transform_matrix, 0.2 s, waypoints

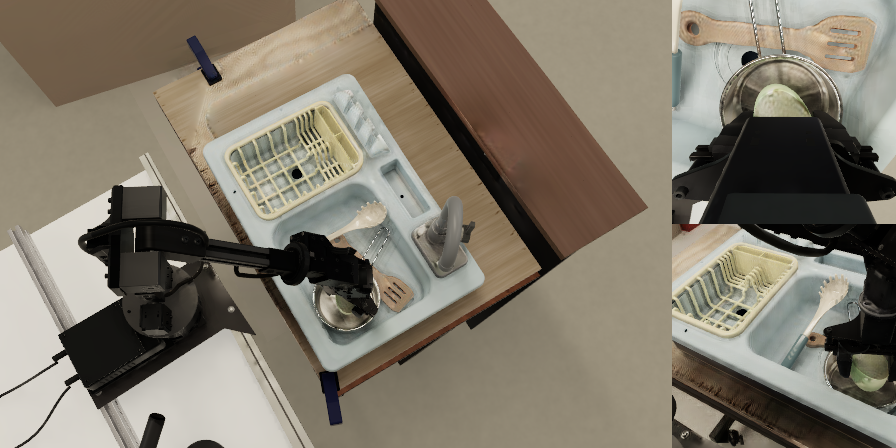R 224 -130 74, 2 -1 -100, 33 -94 2, 43. Camera 110 -278 1031, 16 25 -96, 84 -54 0
matrix: 0.943 0.333 0.023 0.224 0.333 -0.943 -0.014 -0.130 0.017 0.021 -1.000 0.074; gripper: 0.043

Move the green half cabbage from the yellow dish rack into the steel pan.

matrix: 0.946 0.325 0.016 0.222 0.325 -0.946 -0.009 -0.128 0.012 0.014 -1.000 0.069; gripper: 0.055
